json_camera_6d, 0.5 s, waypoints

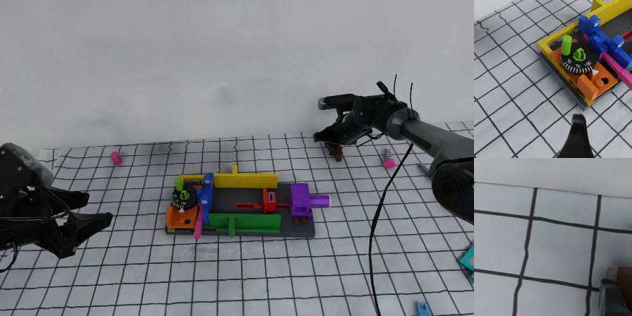R 259 -44 795, -5 24 97, 99 -14 9, 22. L -222 79 447, 51 -1 86, 78 43 -46, 56. Camera 577, -4 -69 -72
{"right": {"position": [0.259, -0.044, 0.795], "rotation": [-0.159, -0.961, 0.228, 0.986, -0.142, 0.088], "gripper": 0.022}, "left": {"position": [-0.222, 0.079, 0.447], "rotation": [0.366, -0.901, -0.233, 0.777, 0.433, -0.457], "gripper": 0.056}}

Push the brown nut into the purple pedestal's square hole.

{"right": {"position": [0.259, -0.063, 0.772], "rotation": [-0.158, -0.959, 0.237, 0.986, -0.141, 0.089], "gripper": 0.000}, "left": {"position": [-0.222, 0.079, 0.447], "rotation": [0.366, -0.901, -0.233, 0.777, 0.434, -0.457], "gripper": 0.057}}
